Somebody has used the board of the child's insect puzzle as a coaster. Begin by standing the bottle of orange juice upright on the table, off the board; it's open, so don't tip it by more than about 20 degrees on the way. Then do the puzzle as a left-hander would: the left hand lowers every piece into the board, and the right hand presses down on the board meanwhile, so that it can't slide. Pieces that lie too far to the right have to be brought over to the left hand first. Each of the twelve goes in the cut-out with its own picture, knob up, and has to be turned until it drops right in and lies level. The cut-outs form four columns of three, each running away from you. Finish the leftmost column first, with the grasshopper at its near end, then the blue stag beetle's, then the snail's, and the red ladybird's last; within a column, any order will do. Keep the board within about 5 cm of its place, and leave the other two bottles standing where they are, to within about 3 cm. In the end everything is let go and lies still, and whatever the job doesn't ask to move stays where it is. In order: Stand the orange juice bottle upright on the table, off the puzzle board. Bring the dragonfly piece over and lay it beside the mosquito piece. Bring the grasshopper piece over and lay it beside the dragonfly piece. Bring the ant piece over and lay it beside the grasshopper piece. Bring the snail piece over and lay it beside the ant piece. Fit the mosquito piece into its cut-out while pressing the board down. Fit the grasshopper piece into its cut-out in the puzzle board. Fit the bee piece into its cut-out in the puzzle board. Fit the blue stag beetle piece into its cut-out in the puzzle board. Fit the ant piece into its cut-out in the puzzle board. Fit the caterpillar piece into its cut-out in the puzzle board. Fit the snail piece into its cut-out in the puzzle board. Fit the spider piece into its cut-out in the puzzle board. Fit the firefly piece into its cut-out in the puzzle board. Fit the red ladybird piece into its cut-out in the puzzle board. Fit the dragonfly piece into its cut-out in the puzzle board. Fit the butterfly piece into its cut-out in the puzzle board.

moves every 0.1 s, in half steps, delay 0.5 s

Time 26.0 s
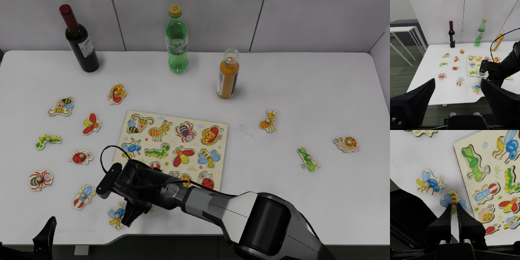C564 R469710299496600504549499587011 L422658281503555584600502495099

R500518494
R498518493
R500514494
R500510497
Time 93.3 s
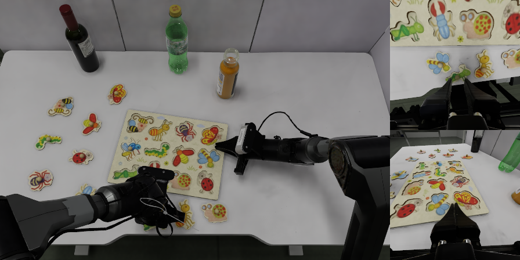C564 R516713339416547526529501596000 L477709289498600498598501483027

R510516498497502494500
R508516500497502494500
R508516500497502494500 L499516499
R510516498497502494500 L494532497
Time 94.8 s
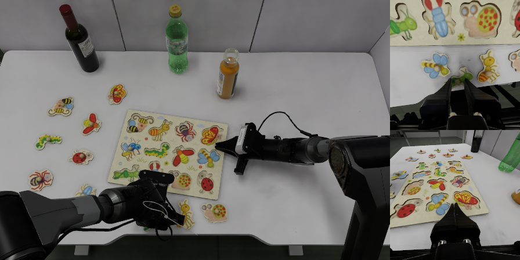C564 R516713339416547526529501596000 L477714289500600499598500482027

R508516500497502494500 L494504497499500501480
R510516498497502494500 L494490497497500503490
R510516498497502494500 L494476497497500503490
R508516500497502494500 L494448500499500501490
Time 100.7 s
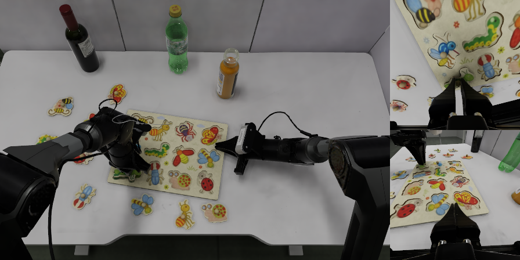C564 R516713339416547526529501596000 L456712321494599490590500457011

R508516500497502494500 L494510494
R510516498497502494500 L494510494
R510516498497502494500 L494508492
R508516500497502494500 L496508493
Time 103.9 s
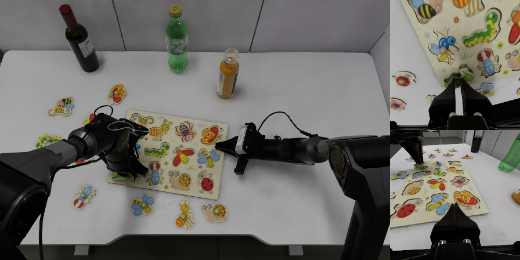C564 R516713339416547526529501596000 L455711318495600492590501457011

R510516498497502494500 L503500514
R510516498497502494500 L505496515
R510516498497502494500 L506492517
R508516500497502494500 L507490515
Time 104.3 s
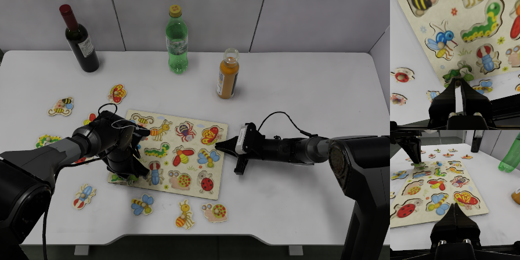C564 R516713339416547526529501596000 L455710317492599487590502457011

R508516500497502494500 L507488515
R510516498497502494500 L505490513
R510516498497502494500 L503494508
R508516500497502494500 L500496503
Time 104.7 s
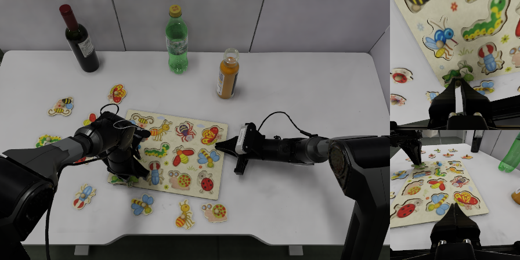C564 R516713339416547526529501596000 L455712316491599486590502457011

R508516500497502494500
R510516498497502494500
R508516500497502494500
R510516498497502494500
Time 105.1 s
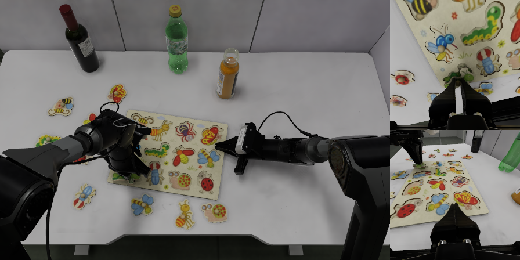C564 R516713339416547526529501596000 L455711318492599487590502457011

R510516498497502494500
R510516498497502494500
R510516498497502494500 L497504500
R508516500497502494500 L493508502
R508516500497502494500 L493510502
R510516498497502494500 L496512502
R510516498497502494500 L499512499
R510516498497502494500 L500512497
R508516500497502494500 L500512497
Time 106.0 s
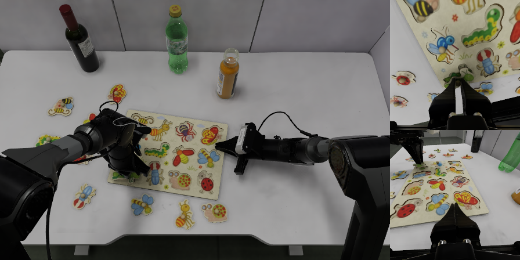C564 R516713339416547526529501596000 L455711319492599488590502457011

R508516500497502494500 L500512497
R510516498497502494500 L500512497
R510516498497502494500 L499512499
R508516500497502494500 L500510500
R508516500497502494500 L500506500
R510516498497502494500
R510516498497502494500
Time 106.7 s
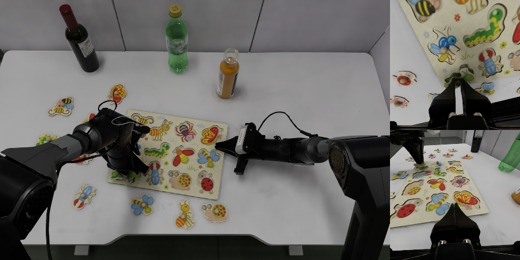C564 R516713339416547526529501596000 L455711319492599488590502457011

R510516498497502494500 L500504500
R508516500497502494500 L501504501
R508516500497502494500
R510516498497502494500 L501504501
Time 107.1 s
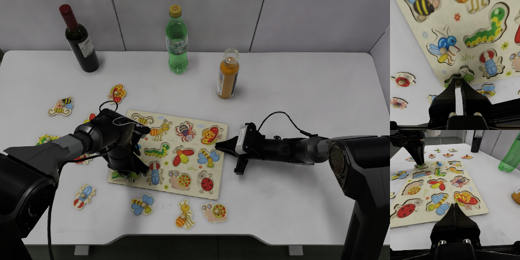C564 R516713339416547526529501596000 L455712319492599488590502457011

R510516498497502494500 L503502503
R510516498497502494500 L502502504
R508516500497502494500 L502504504
R508516500497502494500
R510516498497502494500
R510516498497502494500 L501500501
R510516498497502494500 L502498504
R508516500497502494500 L502498504
R508516500497502494500 L503500506503500497490
R508516500497502494500 L503500506508500494490
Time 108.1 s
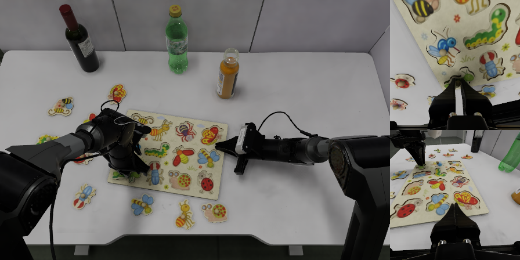C564 R516713339416547526529501596000 L455713320492599487590502457011

R508516500497502494500 L502502504513500493490
R508516500497502494500 L502504504517500491490
R508516500497502494500 L500506503517498491490
R508516500497502494500 L500506503517498491490
R508516500497502494500 L500506503513498493490
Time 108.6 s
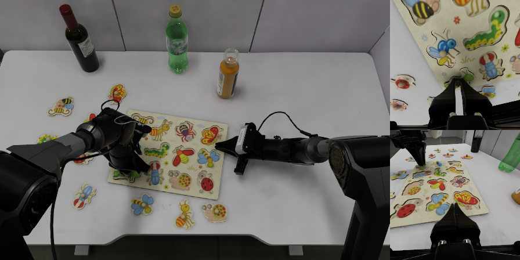C564 R516713339416547526529501596000 L455713320492599488590502456011

R508516500497502494500 L500506503507498496490
R508516500497502494500 L500506503
R508516500497502494500 L500506503
R508516500497502494500 L500506503
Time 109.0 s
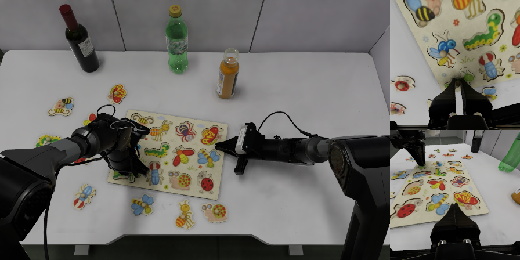C564 R516713339416547526529501596000 L455713320496600494590501456011

R508516500497502494500 L500506503
R508516500497502494500 L500506503
R510516498497502494500 L500506503
R510516498497502494500 L500506503
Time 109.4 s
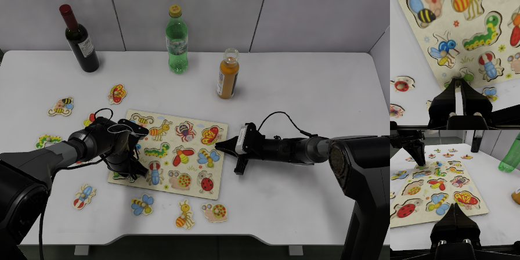C564 R516713339416547526529501596000 L455713320497600497590501456011

R508516500497502494500 L500506503
R508516500497502494500 L500506503
R508516500497502494500 L500506503
R508516500497502494500 L500506503
R508516500497502494500 L502502504506494497490
R510516498497502494500 L503498506506492497490
R508516500497502494500 L506500508506496497490
R508516500497502494500 L506500511506502497490
R508516500497502494500 L506502511507500496490
R508516500497502494500 L506504511507498496490
R508516500497502494500 L504506507507498496490
R510516498497502494500 L501504501507498496490
R508514497497502494500 L501504501506498497490
R508514497497502494500 L503502503506498497490
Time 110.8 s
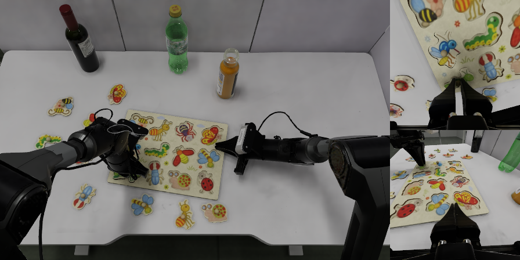C564 R516713339416547526529501596000 L455713320497600497590501457011

R508516497497502494500 L503502503
R508516497497502494500 L503502503
R510514498497502494500 L503502503
R508514497497502494500 L501502501
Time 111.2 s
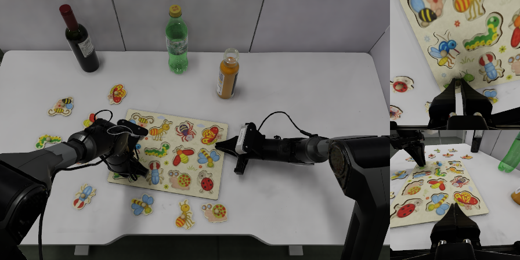C564 R516713339416547526529500596000 L455714321498600499590501457011

R507516498497502494500 L503502503
R510516498497502494500 L500502503
R508514497497502494500 L502502504
R507514498497502494500 L503502503
R508516497497502494500 L503502503
R508516497497502494500 L503502503
R508514497497502494500
R508514497497502494500 L501502501504498498517
R510516498497502494500 L500504500504498498517
R510514498497502494500 L500494500503498497514
R507514498497502494500 L498484496
R508516497497502494500 L500458494
R508516497497502494500 L500430494
R508516497497502494500 L481426515
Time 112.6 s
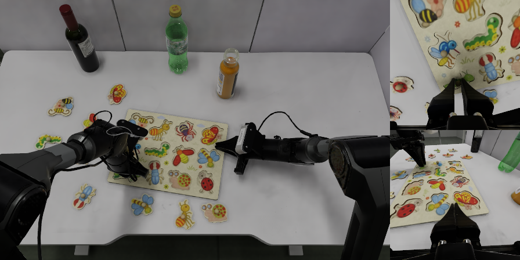C564 R516713339416547526529500596000 L455714321499600500591501458019

R508514497497502494500 L463432539503502494500
R508516497497502494500 L459450543503502494500
R508516497497502494500 L453464549504506493500
R508514497497502494500 L450474552504506493500
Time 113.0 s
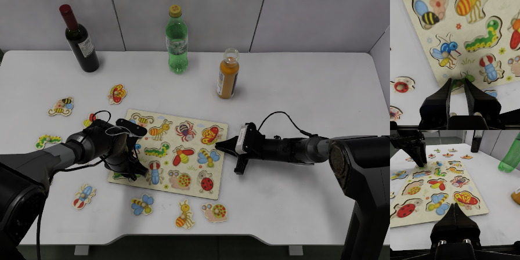C564 R516713339416547526529500596000 L455712321499600501591501458027

R508514497497502494500 L448480555504508493500
R508516497497502494500 L443486557504510493500
R508516497497502494500 L442488558504510493500
R508514497497502494500 L446488557504510493500
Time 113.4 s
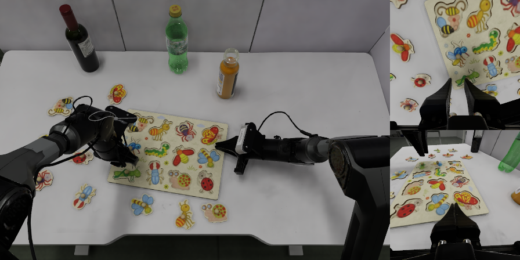C564 R516713339416547526529500596000 L449705327500600501590500457027

R508516497497502494500 L445486558506512494500
R510516498497502494500 L445486558506514494500
R508514497497502494500 L446486557506514494500
R508514497497502494500 L446486557506516494500
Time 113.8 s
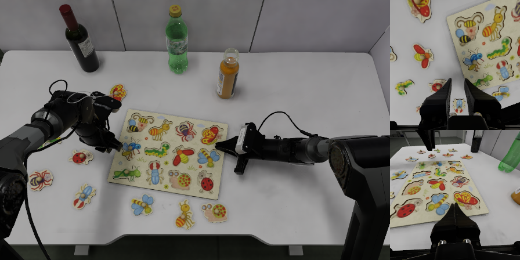C564 R516713339416547526529500596000 L440703336503600503588498453027

R508516497497502494500 L445486558506516494500
R510514498497502494500 L446484557507516496500
R510514498497502494500 L445484558507516496500
R507514498497502494500 L445484558507518496500
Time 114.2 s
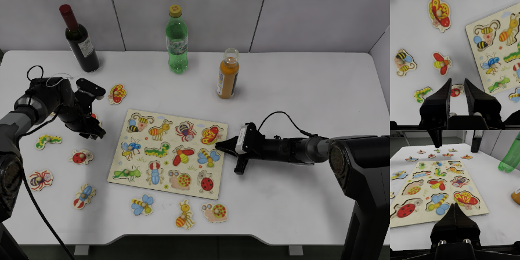C564 R516713339416547526529500596000 L430703346506600506585498448027

R507516498497502494500 L448484558507518496500
R510516498497502494500 L452488551507518496500
R508514497497502494500 L460490545507518496500
R508514497497502494500 L467492538507516496500
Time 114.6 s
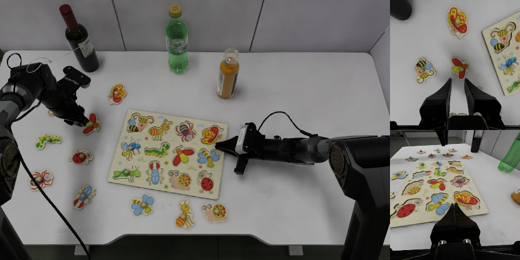C564 R516713339416547526529500596000 L420704356509599508581498441027

R508514497497502494500 L474490530506512497500
R507514498497502494500 L481488526506510497500
R508516497497502494500 L489486517504506498500
R510516498497502494500 L495490511503504497500
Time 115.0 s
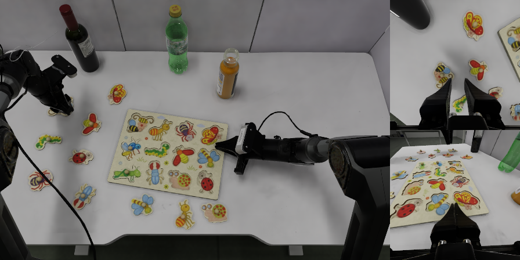C564 R516713339416547526529500596000 L410704366511599510575499433027

R508514497497502494500 L497494509
R508514497497502494500 L497496509503504497500
R510514498497502494500 L497498509
R508516497497502494500 L497496509
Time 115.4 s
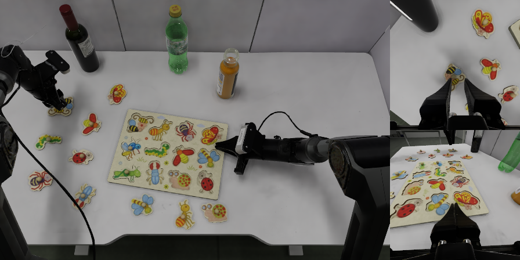C564 R516713339416547526529500596000 L405706371512599512570500428027

R508516497497502494500 L499494510
R508514497497502494500 L500488508
R508514497497502494500 L502484507
R508514497497502494500 L503482506
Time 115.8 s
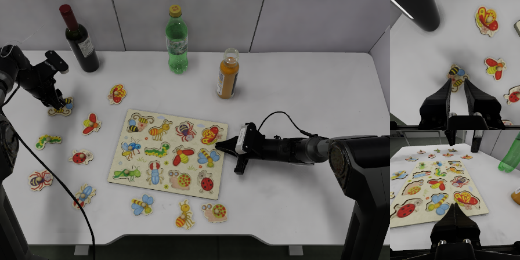C564 R516713339416547526529500596000 L404708372512599512568500427027

R508516497497502494500 L504480504
R508516497497502494500 L503480503
R508514497497502494500 L503482503
R508514497497502494500 L502484504
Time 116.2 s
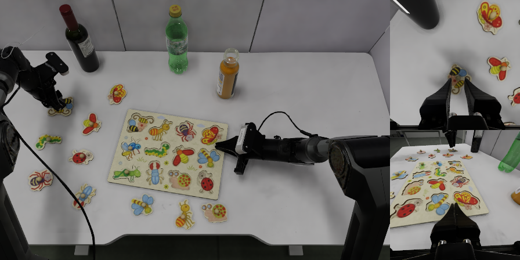C564 R516713339416547526529500596000 L403710373513599511568500427027

R510516498497502494500 L501486501
R507516498497502494500 L500488500
R508514497497502494500 L500494500
R508514497497502494500
